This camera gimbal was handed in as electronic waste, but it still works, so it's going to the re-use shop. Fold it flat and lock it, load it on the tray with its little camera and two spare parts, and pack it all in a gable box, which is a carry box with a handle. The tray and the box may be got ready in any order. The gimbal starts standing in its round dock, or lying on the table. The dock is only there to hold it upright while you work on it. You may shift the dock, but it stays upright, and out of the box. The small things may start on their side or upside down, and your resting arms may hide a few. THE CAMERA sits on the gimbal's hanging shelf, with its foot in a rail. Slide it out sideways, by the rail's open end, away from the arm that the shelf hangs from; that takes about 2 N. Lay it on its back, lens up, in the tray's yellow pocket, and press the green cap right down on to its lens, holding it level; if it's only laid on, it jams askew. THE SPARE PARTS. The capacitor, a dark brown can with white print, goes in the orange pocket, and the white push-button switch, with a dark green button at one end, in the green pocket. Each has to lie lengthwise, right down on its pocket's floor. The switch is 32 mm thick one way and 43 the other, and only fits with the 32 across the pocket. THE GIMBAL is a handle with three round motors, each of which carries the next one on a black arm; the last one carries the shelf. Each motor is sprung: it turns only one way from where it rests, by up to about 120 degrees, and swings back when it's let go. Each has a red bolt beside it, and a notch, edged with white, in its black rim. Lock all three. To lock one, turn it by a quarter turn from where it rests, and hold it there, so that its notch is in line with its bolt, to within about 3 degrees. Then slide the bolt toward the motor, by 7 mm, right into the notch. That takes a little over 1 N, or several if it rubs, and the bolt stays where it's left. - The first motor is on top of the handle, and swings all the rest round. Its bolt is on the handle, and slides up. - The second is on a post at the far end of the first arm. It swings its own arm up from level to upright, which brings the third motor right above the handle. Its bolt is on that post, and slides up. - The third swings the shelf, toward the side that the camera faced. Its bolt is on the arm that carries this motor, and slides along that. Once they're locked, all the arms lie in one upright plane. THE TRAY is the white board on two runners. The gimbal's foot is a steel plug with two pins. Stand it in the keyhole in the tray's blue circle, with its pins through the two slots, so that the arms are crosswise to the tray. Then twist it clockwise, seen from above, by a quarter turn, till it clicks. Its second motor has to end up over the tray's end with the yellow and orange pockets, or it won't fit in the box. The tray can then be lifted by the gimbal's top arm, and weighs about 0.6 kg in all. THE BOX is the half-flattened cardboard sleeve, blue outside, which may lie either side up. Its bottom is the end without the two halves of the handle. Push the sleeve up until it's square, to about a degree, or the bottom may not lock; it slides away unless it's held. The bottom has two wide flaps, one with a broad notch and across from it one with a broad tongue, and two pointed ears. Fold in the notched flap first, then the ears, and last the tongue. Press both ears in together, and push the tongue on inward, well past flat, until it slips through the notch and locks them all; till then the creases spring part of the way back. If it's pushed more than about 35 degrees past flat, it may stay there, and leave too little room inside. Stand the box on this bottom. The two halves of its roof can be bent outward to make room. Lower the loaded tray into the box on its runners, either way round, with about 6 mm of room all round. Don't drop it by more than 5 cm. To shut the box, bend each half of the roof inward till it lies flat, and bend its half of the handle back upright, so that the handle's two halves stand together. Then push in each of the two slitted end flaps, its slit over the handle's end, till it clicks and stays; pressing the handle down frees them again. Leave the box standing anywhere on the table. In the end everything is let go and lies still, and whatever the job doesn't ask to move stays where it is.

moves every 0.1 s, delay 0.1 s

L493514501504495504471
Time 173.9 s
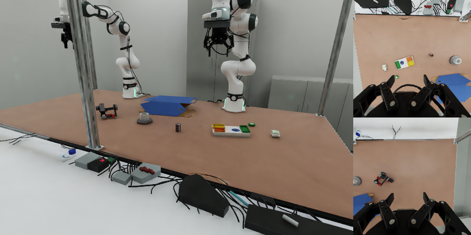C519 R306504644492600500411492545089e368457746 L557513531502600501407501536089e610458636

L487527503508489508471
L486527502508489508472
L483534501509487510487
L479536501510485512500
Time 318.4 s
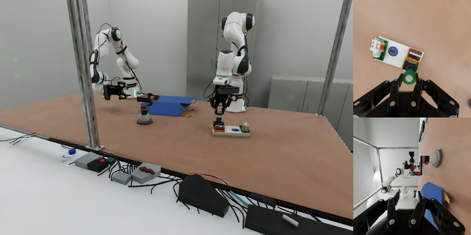C519 R415577633594499465501600499060e356475718 L567594548496600502403497474043e604458637

L501510491498500496490
L503510493498499496490
L503508495499499497490
L503507496499499497490
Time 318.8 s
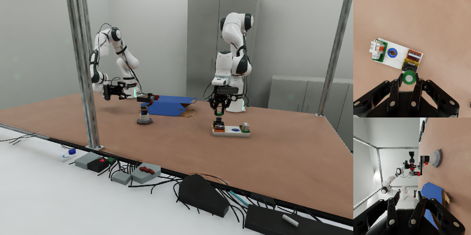C519 R415577633594499465501600499060e356475718 L566595547498600501403498475043e602459637

L502506496
L502506496
L503506497
L503506497
L503506497
L503506497
L503506497
L502505497
L501504497
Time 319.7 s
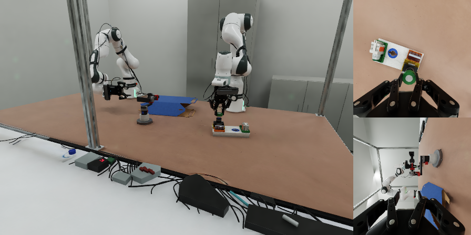C519 R415577633594499465501600499060e356475718 L567595547499600500403499475043e601459636

L501502498
hold
hold
hold
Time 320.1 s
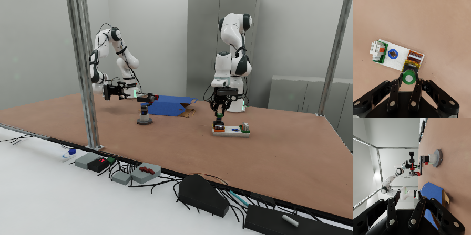C519 R415577633594499465501600499060e356475718 L567596546500600500403500475043e600460636

L500502498
L500504496
L500505496
L500505497
L499504498
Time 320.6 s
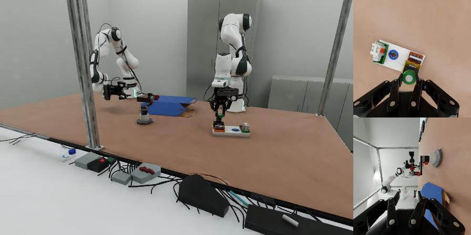C519 R415577633594499465501600499060e356475718 L568597545501600500403501475043e599460636

L498502499
L497501500
L497501500
L497501500
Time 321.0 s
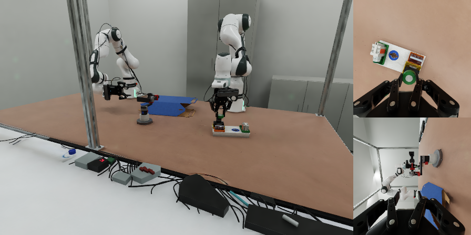C519 R415577633594499465501600499060e356475718 L568598545502600500403502474043e598460635

L497501500
L498501500
L498501500
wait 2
L498501501
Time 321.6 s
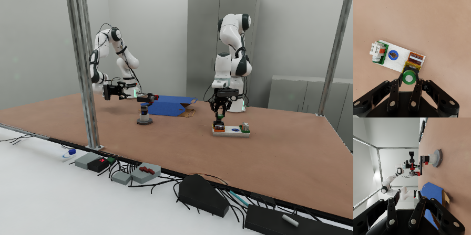C519 R415577633594499465501600499060e356475718 L568598545501600500404501474043e598460635

L497501502
L497501502
L498501502
hold
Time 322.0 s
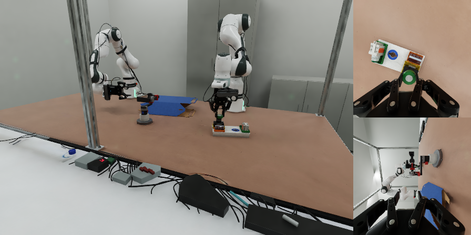C519 R415577633594499465501600499060e356475718 L567598545501600500404501474043e598460635

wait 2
L500502501
L500504502
L500506502
L501507502
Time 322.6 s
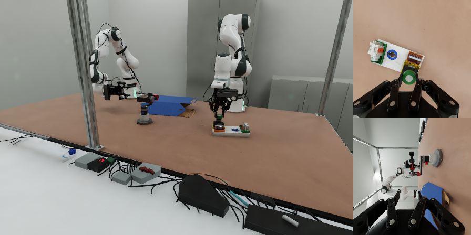C519 R415577633594499465501600499060e356475718 L567598545500600500403500474043e597460635

L501508502
L501508502
L502507502
L502508502
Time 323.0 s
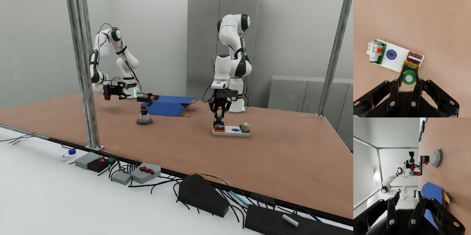C519 R415577633594499465501600499060e356475718 L567599545500600500403500474043e597461635

L502508503
L502508503
L502508503
L502508503
L502508503
L502508503
L502505503
L502502503
L502499503
L502496503
L502496503
L502496503
L502496503
L502496503
L502496503
L501496503
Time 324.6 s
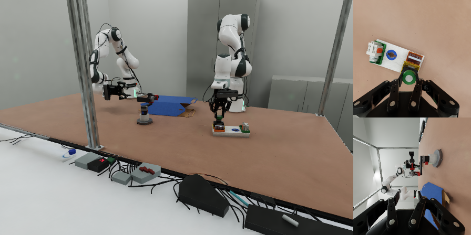C519 R415577633594499465501600499060e356475718 L567599545500600500403500475043e597461635

L500496503
L499496504
L499497504
L499497504
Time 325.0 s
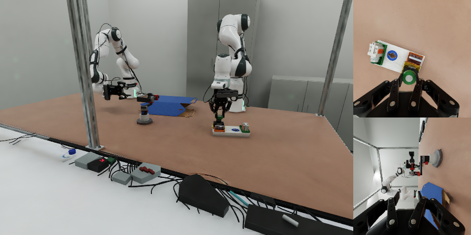C519 R415577633594499465501600499060e356475718 L567599545501600499403501475043e597461635

L499497504
L499497504
L499497504
L499497504
L499497504
L500498504
L501499504
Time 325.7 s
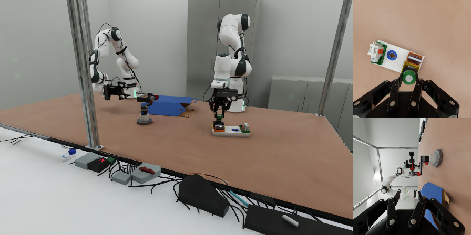C519 R415577633594499465501600499060e356475718 L567598545501600499403500474043e597461635

L501500504
L501501504
L501501504
L501501503
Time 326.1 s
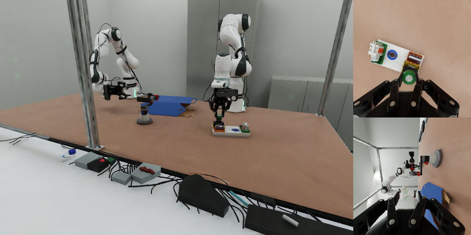C519 R415577633594499465501600499060e356475718 L567598545500600499403500474043e598460635

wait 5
L500502500
L500504500
L500506500
L499507500
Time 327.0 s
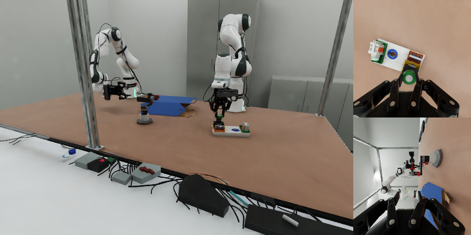C519 R415577633594499465501600499060e356475718 L567598546500600500403500474043e598460635

L499509499
L498510498
L498509497
L498509496
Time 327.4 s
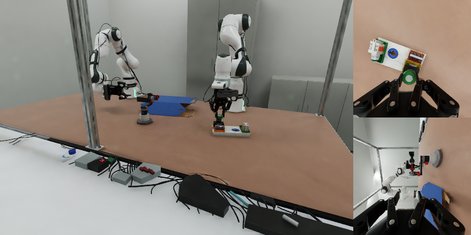C519 R415577633594499465501600499060e356475718 L568599547501600501403501474043e598460635

L498509496
L498509496
L498509496
L498509496
L498509496
L499509496
L501509497
L501509497
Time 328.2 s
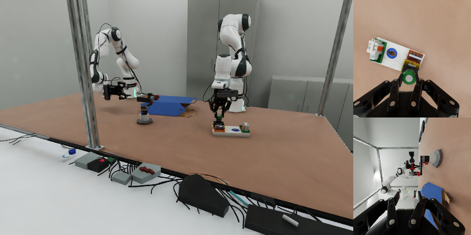C519 R415577633594499465501600499060e356475718 L567599547499600500404499474043e598460635

L501509497
L501506497
L501503497
L501500497
L501497497
L501497497
L501497497
L501497497
L501497497
L501497497
L501497497
L501497497
L501497497
L501498498
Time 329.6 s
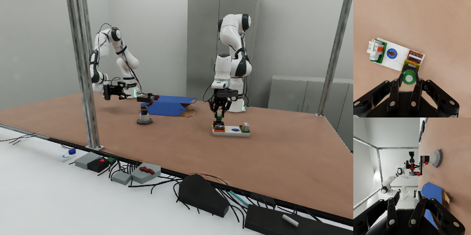C519 R415577633594499465501600499060e356475718 L567599546500600500403500474043e598460635

hold
hold
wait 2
L501501501
L500503501
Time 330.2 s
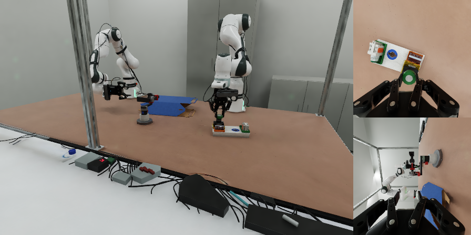C519 R415577633594499465501600499060e356475718 L567598546500600499403500475043e598460635

L500505500
L500507500
L500508500
L500510500
L500509499
L499508499
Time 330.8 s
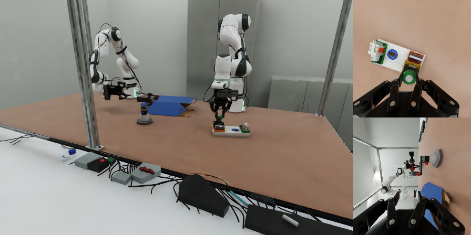C519 R415577633594499465501600499060e356475718 L568599546501600500403501475043e598460635

L499508499
L499508499
L499508499
L499508499
L499508499
L499507499
L500506498
L501504498
